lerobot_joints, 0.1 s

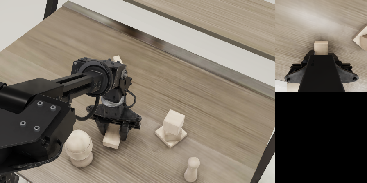R joints 13 10 30 0 52 -7, 271 66 35, -3 0 -100, 33 -94 -1, 28. Camera -3 -168 601, 52 34 -78, 55 -83 0
{"j1.pos": 12.9, "j2.pos": 10.0, "j3.pos": 29.5, "j4.pos": 0.3, "j5.pos": 52.0, "j6.pos": -7.0, "grip.pos": 54}

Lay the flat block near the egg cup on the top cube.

{"j1.pos": 12.0, "j2.pos": 5.5, "j3.pos": 25.9, "j4.pos": 0.1, "j5.pos": 59.1, "j6.pos": -19.8, "grip.pos": 0}
